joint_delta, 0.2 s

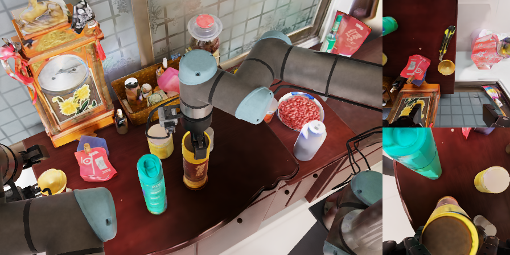R joints 120 -94 104 -101 -90 -220, 328 -1 264, 0 0 -100, 94 -33 0, 75. L joints 72 -125 112 -104 -82 -16, 381 402 427, 47 0 -88, 1 100 0, 88. Camera -98 252 1118, 47 -27 -84, -49 -87 0

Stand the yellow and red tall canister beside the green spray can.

R544530503466500446460 L500500500500500500499
